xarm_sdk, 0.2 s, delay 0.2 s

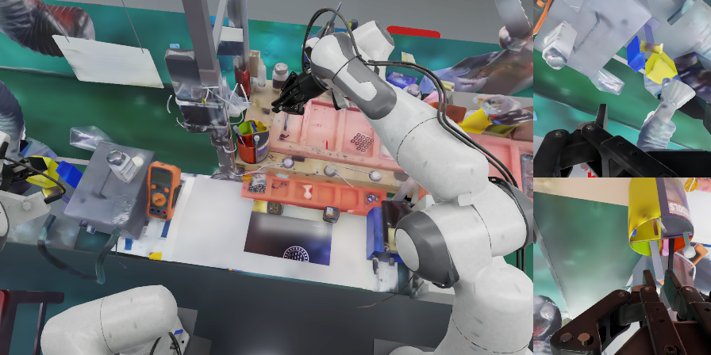R 612 101 275, -13 66 -75, -98 -19 0, 16. L 244 600 424, 38 26 -89, -57 82 0, 87. Camera -12 38 1136, 42 6 -90, 15 -99 0
right.set_servo_cartesian([612.5, 101.3, 274.9, 180.0, 41.8, -79.2])
right.set_gripper_position(156)
left.set_servo_cartesian([243.6, 600.4, 423.9, -180.0, 27.4, -145.4])
left.set_gripper_position(845)

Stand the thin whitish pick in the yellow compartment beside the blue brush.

right.set_servo_cartesian([617.9, 107.8, 272.4, 179.4, 41.2, -80.1])
right.set_gripper_position(158)
left.set_gripper_position(846)
